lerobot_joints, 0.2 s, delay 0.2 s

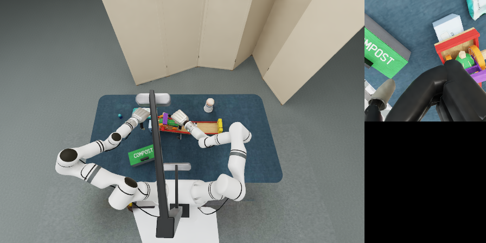R joints 72 -81 16 -99 -33 49 -48, 446 36 198, -9 49 -87, 76 60 26, 96, tips -24 73 139, -29 161 143, -32 80 87, -42 81 67, -56 83 55. L joints -42 -41 -37 -116 5 19 75, 425 214 264, -10 -16 -98, 89 -46 -1, 91, tips -1 75 138, 9 158 144, 18 80 84, 35 78 77, 50 82 63. Camera -43 -29 1260, 43 1 -90, -2 -100 -2
{"right_j1.pos": 72.5, "right_j2.pos": -81.2, "right_j3.pos": 16.0, "right_j4.pos": -98.8, "right_j5.pos": -32.9, "right_j6.pos": 48.7, "right_j7.pos": -48.1, "right_grip.pos": 93, "right_thumb_x.pos": -23.5, "right_thumb_y.pos": 72.9, "right_thumb_z.pos": 139.1, "right_index_x.pos": -28.6, "right_index_y.pos": 160.8, "right_index_z.pos": 143.1, "right_middle_x.pos": -32.1, "right_middle_y.pos": 80.3, "right_middle_z.pos": 86.8, "right_ring_x.pos": -42.3, "right_ring_y.pos": 81.3, "right_ring_z.pos": 67.0, "right_little_x.pos": -56.3, "right_little_y.pos": 83.5, "right_little_z.pos": 54.5, "left_j1.pos": -41.9, "left_j2.pos": -41.1, "left_j3.pos": -37.0, "left_j4.pos": -116.1, "left_j5.pos": 5.3, "left_j6.pos": 18.6, "left_j7.pos": 74.8, "left_grip.pos": 88, "left_thumb_x.pos": -1.0, "left_thumb_y.pos": 74.7, "left_thumb_z.pos": 138.0, "left_index_x.pos": 8.9, "left_index_y.pos": 158.1, "left_index_z.pos": 144.2, "left_middle_x.pos": 18.2, "left_middle_y.pos": 80.2, "left_middle_z.pos": 84.3, "left_ring_x.pos": 35.1, "left_ring_y.pos": 78.4, "left_ring_z.pos": 76.8, "left_little_x.pos": 50.1, "left_little_y.pos": 82.4, "left_little_z.pos": 63.2}

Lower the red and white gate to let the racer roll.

{"right_j1.pos": 70.2, "right_j2.pos": -85.4, "right_j3.pos": 4.6, "right_j4.pos": -97.7, "right_j5.pos": -57.3, "right_j6.pos": 56.1, "right_j7.pos": -63.3, "right_grip.pos": 73, "right_thumb_x.pos": -22.6, "right_thumb_y.pos": 79.1, "right_thumb_z.pos": 135.5, "right_index_x.pos": -30.8, "right_index_y.pos": 151.9, "right_index_z.pos": 144.9, "right_middle_x.pos": -32.1, "right_middle_y.pos": 80.3, "right_middle_z.pos": 86.7, "right_ring_x.pos": -42.3, "right_ring_y.pos": 81.3, "right_ring_z.pos": 67.0, "right_little_x.pos": -56.3, "right_little_y.pos": 83.5, "right_little_z.pos": 54.5, "left_j1.pos": -41.9, "left_j2.pos": -41.1, "left_j3.pos": -37.0, "left_j4.pos": -116.1, "left_j5.pos": 5.3, "left_j6.pos": 18.6, "left_j7.pos": 74.8, "left_grip.pos": 93, "left_thumb_x.pos": -1.0, "left_thumb_y.pos": 75.1, "left_thumb_z.pos": 137.8, "left_index_x.pos": 9.1, "left_index_y.pos": 157.4, "left_index_z.pos": 144.4, "left_middle_x.pos": 18.2, "left_middle_y.pos": 80.2, "left_middle_z.pos": 84.3, "left_ring_x.pos": 35.1, "left_ring_y.pos": 78.4, "left_ring_z.pos": 76.8, "left_little_x.pos": 50.1, "left_little_y.pos": 82.4, "left_little_z.pos": 63.2}
